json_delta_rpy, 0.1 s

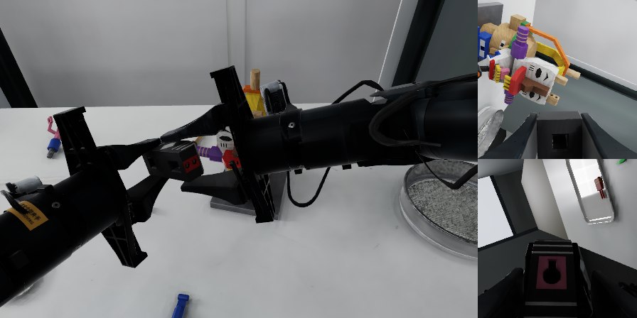R 269 38 241, 14 93 -33, -35 -26 -90, 50. L 278 77 232, 86 -47 -18, 33 24 91, 32. Camera -2 -21 470, 76 1 -65, 0 -100 -1

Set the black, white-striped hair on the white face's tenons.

{"right": {"position": {"x": -0.1, "y": 0.1, "z": 0.4}}, "left": {"grip": 0.00}}
